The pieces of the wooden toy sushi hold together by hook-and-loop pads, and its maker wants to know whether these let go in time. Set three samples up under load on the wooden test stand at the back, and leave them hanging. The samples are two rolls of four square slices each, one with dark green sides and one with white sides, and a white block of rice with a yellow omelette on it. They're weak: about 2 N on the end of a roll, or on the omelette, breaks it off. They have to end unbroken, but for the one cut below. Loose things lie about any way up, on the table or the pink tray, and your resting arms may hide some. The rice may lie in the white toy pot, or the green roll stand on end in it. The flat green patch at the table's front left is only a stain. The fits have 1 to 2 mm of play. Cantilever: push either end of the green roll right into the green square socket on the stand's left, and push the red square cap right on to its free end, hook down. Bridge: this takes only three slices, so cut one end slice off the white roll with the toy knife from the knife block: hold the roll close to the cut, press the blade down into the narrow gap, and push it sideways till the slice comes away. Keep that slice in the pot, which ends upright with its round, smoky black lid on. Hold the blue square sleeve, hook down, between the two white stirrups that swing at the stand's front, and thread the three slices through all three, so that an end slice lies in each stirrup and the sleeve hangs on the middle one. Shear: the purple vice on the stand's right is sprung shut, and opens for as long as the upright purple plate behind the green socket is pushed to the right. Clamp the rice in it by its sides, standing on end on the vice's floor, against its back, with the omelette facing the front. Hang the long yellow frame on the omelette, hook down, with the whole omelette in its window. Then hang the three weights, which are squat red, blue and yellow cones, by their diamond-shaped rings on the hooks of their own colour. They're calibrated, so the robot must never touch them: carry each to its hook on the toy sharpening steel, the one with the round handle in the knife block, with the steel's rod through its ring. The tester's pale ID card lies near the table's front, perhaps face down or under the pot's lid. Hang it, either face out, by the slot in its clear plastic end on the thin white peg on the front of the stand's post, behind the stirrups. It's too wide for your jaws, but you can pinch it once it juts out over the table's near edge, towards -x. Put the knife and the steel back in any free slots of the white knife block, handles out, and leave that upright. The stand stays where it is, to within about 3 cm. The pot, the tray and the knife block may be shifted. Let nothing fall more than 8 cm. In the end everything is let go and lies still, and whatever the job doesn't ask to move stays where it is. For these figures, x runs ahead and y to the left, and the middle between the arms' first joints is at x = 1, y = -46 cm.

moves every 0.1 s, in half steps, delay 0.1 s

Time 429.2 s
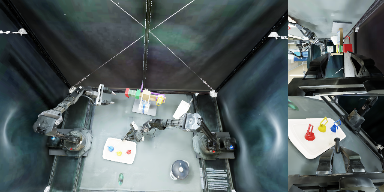C564 R475797311417541463446451568015 L458759371588548498502501600061

R490474503500500507490
R491474502
R491472502
R491472502
R491474502
R491474502
R491474502
R491474502
R491474502
R491476502
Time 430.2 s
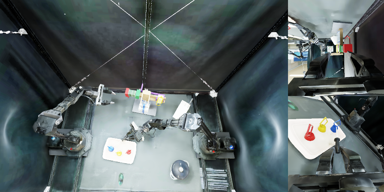C564 R475796311416540463446451569015 L458759371588548498502501600061

R491478502
R494480502
R496482501
R496482501
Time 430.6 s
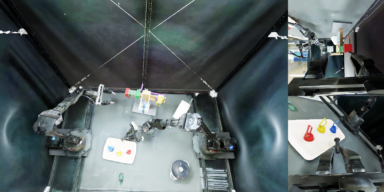C564 R474796311416540463446451569015 L458759371588548498502501600061

R496482501
R496482501
R496484501
R498488501
R500494500
hold
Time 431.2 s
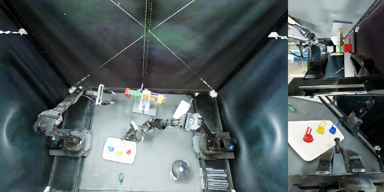C564 R474794311416539463447450568015 L458759371588548498502501600061

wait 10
R494502495
R487502490
R481502485
R478504484
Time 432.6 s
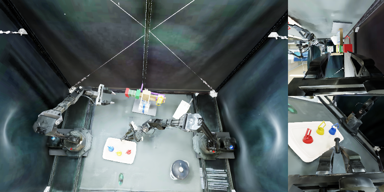C564 R472793310415538463447449568015 L458759371588548498502501600061

R481512485
R482516486
R483520488
R483520488
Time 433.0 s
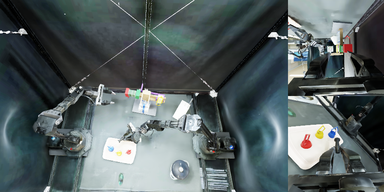C564 R469791308415537463448448568015 L458759371588548498502501600061

R484520489
R486518488
R491512494
R495508496
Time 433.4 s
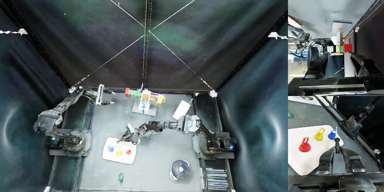C564 R467792306415537463448448568015 L458759371588548498502501600061

R497504500
R497500500
R497494500
R497488500
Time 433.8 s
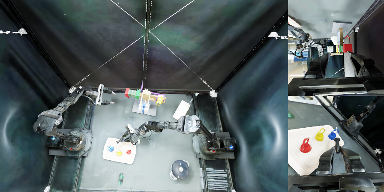C564 R467792306416539463447450568015 L458759371588548498502501600061

R496478501497502502490
R496472501495502506490
R496468501493500510490
R497466500491500512490
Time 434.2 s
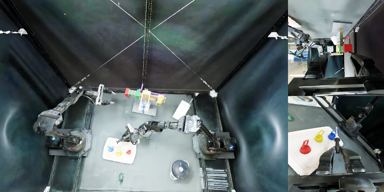C564 R467789305415536462448450569015 L458759371588548498502501600061

R501472502492504509490
R504476505492508506490
R506484508492512503490
R509488508493516500490
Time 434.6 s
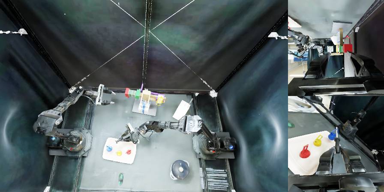C564 R466785305412530463452450573015 L458759371588548498502501600061

R512492509493522498490
R513492507492524496490
R515492506489526496490
R517494509488530494490
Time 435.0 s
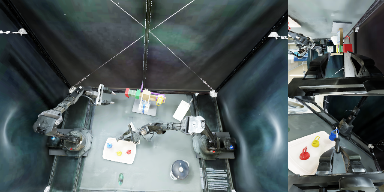C564 R468783307408529473462454580015 L458759371588548498502501600061

R517494512488530494490
R517494509486528495490
R516498508489522496490
R515500506489522496490
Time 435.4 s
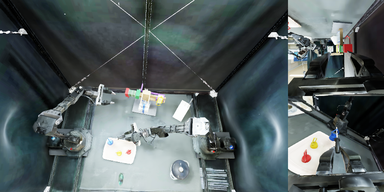C564 R470781309406530487475460588015 L458759371588548498502501600061

R516500508488524497490
R515500506488522497490
R511502501493512498490
R507504500496506498490
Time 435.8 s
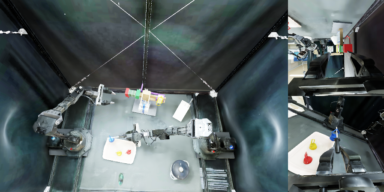C564 R472780311405531498487466593015 L458759371588548498502501600061

R504504499
R503504498
R502504496
R503502498
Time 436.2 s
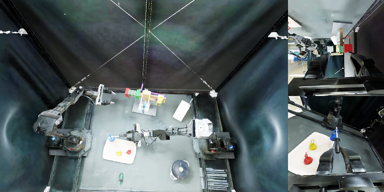C564 R473780311405531499489467594015 L458759371588548498502501600061

R503502498
R500504497
hold
R500504497
R500504497
R500504497
R500504497
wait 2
R508502504496510498490
R516502508489522499490
R520500510484530499490
R522496509481532502490
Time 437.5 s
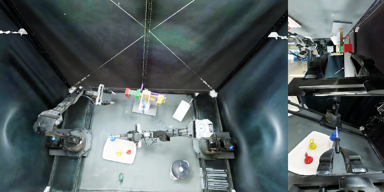C564 R475781312406533505495470595015 L458759371588548498502501600061

R521494511481534502490
R523496513481536502490
R523494513481536505490
R523494513482538506490
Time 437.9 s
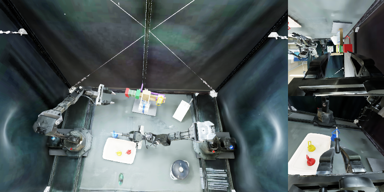C564 R478781313408533521514479597015 L458759371588548498502501600061

R524494515482540506490
R525494513483542508490
R527494512483544508490
R526492511486544508490
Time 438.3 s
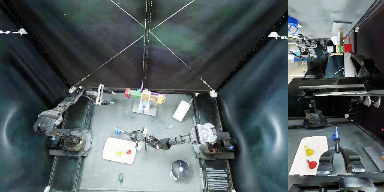C564 R482782315414534539538490592015 L458759371588548498502501600061

R523490510486544508490
R520490510487544510490
R519492508487544510490
R520496507490544510490
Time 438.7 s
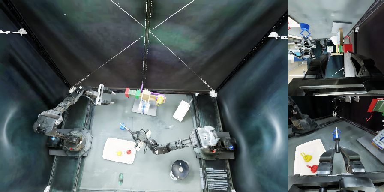C564 R488779317426534558561500579015 L458759371588548498502501600061

R522498506492542509490
R522498506492542509490
R521498504493542508490
R520498503493540508490
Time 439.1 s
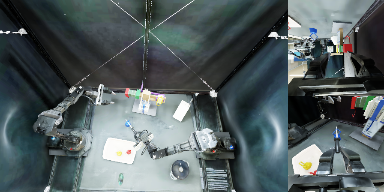C564 R492778319441534574580509559015 L458759371588548498502501600061

R520496500496538508490
R518494501499536508490
R516494501499534508490
R514494502499532508490
